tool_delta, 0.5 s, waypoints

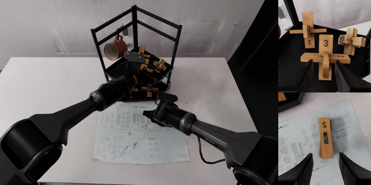R 102 635 298, 16 91 38, 95 -4 -31, 41. L 2 497 462, 31 49 82, 93 3 -37, 34. Camera 715, -1 82 57, 100 1 0

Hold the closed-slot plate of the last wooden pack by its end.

R501500506501500502499 L512488397512482482507
